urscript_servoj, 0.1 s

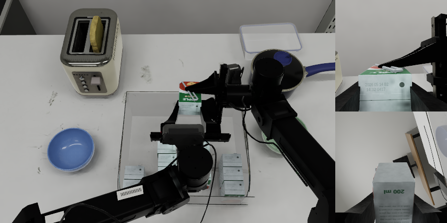R joints 16 106 83 13 -76 104, 386 -38 261, 2 100 0, -36 0 -93, 35. L joints -64 98 77 24 -64 3, 347 -38 272, 100 -2 -2, -2 -100 -1, 50. Camera -24 6 898, 50 1 -87, 0 -100 -1
servoj([0.2804, 1.8466, 1.4483, 0.2260, -1.3185, 1.8216]) # right
rq_move(153) # right
servoj([-1.1161, 1.7186, 1.3417, 0.4181, -1.1129, 0.0514]) # left
rq_move(109) # left

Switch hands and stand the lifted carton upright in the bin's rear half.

servoj([0.2804, 1.8469, 1.4484, 0.2261, -1.3183, 1.8205]) # right
rq_move(184) # right
servoj([-1.1140, 1.7238, 1.3429, 0.4235, -1.1016, 0.0526]) # left
rq_move(143) # left
